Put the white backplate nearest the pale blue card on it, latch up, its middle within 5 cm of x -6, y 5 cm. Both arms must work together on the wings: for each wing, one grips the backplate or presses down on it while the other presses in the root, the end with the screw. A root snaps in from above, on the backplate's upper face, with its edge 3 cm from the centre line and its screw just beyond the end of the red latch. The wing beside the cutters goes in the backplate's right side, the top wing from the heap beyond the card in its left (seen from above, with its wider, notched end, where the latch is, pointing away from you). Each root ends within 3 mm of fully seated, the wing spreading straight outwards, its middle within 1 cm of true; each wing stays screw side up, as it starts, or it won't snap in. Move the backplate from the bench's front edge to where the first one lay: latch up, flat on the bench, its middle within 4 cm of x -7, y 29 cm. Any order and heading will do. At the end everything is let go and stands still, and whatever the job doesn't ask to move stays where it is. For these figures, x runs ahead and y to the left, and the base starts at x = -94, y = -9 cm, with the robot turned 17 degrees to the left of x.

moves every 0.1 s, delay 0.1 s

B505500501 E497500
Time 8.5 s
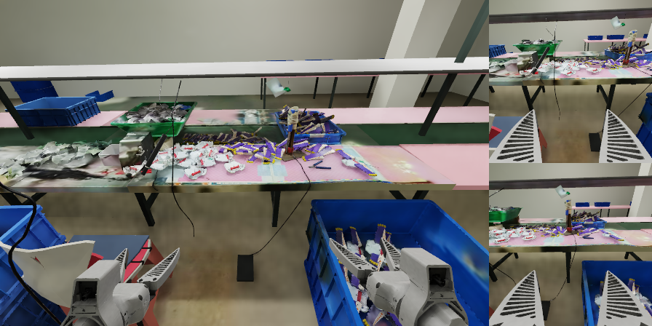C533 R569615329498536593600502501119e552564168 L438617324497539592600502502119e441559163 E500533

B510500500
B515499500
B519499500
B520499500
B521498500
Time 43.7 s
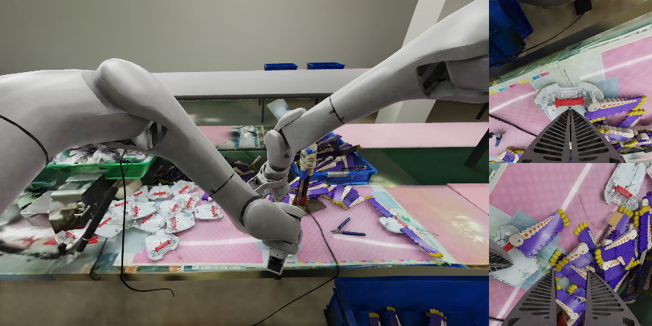C533 R522638389496595530445472579056e583512320 L532648362516581556407494535000e465512319 E500533

R505502509507482499500 L498504497
R504502509507484499500 L498504498
R502502507505486500500 L498504498
R502501506504489500500e511503496 L498504497
R501500504503494500500 L498504497
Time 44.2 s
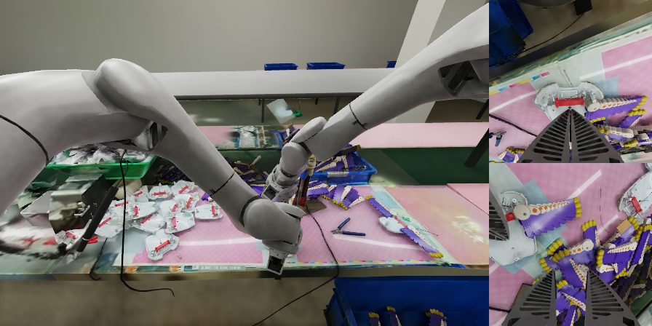C533 R524639393487591538425466557056e589510317 L532648362516581556407494535000e465512319 E500533

R501502503502495500500 L498504498
R501504503503492500500 L498504498
R503504504503491500500 L498504497
R503503504503491500500 L498504497
R502500504502495500500 L498504498
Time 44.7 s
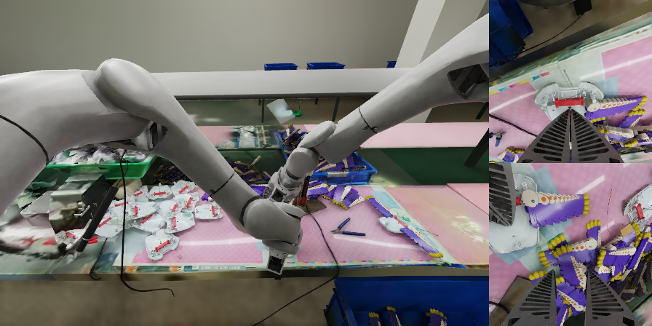C533 R525640394482590541418463544056e592511316 L532648362516581556407494535000e465512319 E500533

R500499503 L498504498
R499498503 L498504497
R499499502 L498504497
L498504498
L498504498
L498504497
L498504497
L498504498
R498507504501500500509 L498504498
R496512506501500500509 L498504497
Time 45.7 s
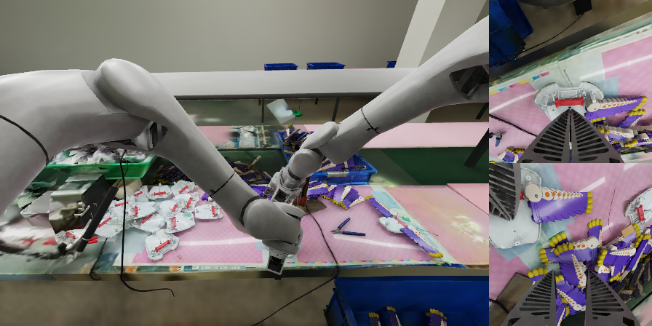C533 R525640395481589542417463542058e593511316 L532648362516581556407494535000e465512319 E500533

R497513504501501500505 L498504497
R498512503 L498504498
R498512503 L498504498
R498511503 L498504497
R499509502 L498504497
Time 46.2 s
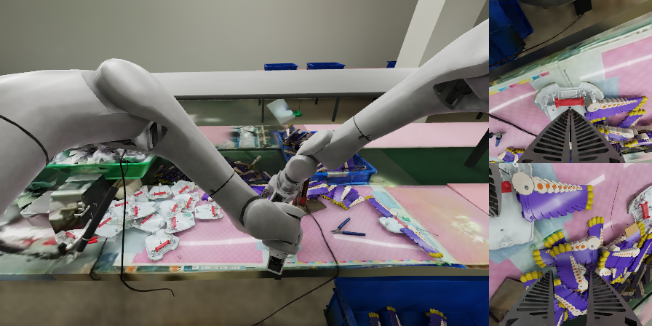C533 R524645398481588543417462541065e591515317 L532648362516581556407494535000e465512319 E500533

R499508502 L498504498
R498508502 L498504498
R498509501 L498504497
R498509500 L498504497
R498506498 L498504498
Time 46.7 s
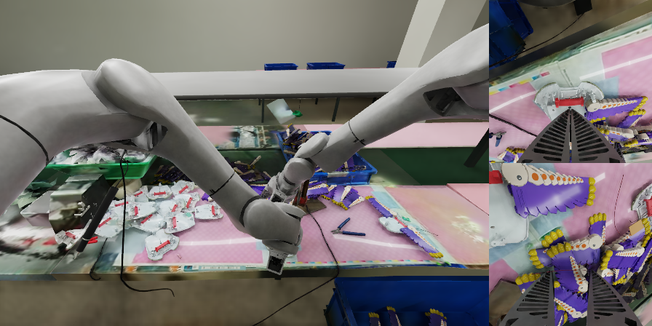C533 R524647400481588544417462542065e590517318 L532648362516581556407494535000e465512319 E500533

R498504497 L498504498
R499504498 L498504497
R499504498 L498504497
R499503498 L498504498
R499502498 L498504498
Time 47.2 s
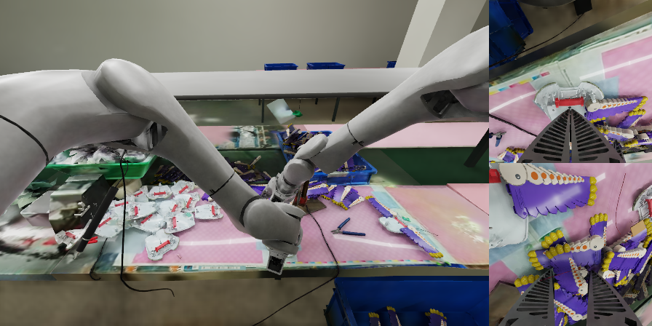C533 R523648400481588543417462542065e589518319 L532648362516581556407494535000e465512319 E500533

R499502499 L498504497
R500502499 L498504497
L498504498
L498504498
L498504497
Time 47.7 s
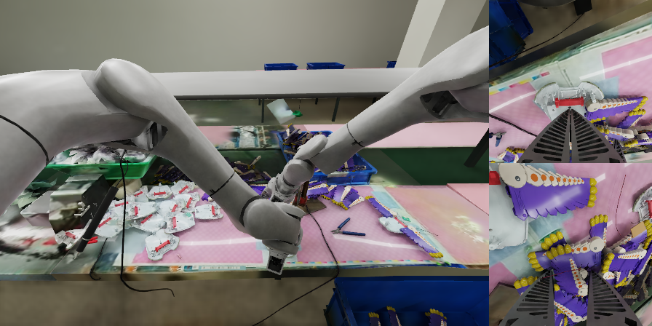C533 R523649399481588543417462542065e589518319 L532648362516581556407494535000e465512319 E500533

R500500500500500500460 L498504497
R500500500500500500460 L498504498
R499500501500500500460 L498504498
R499500501500500500460 L498504497
R499500500500500500460 L499504497
